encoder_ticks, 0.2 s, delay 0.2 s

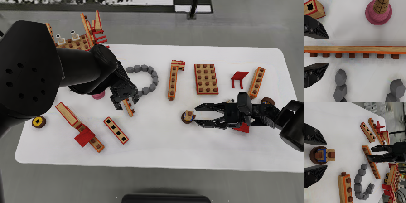R joints -60 -51 99 -80 -51 -14 33, 444 -89 58, 16 84 -52, 98 -19 0, 45. L joints 72 164 22 -73 -164 22 32, 495 198 36, 0 0 -100, 47 -88 0, 53. Camera 213 86 740, 39 1 -92, 2 -100 0
1361,1468,3177,1137,1469,1889,2424,45,2869,3910,2298,1217,188,2297,2412,53

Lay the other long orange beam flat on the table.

1361,1468,3177,1137,1469,1889,2424,46,2897,3918,2300,1243,183,2297,2404,53
